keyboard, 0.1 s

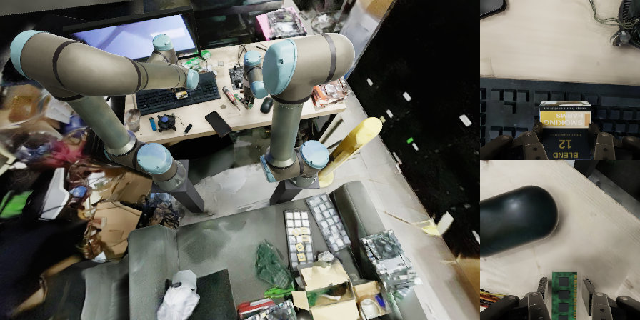R 57 977 755, 0 100 0, -67 0 -75, 42. L -311 924 796, -1 100 6, -95 1 -31, 51. Camera 991, 1 92 40, 100 -1 0

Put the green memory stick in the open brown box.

R> x1 L> a1 r1 w3 x1
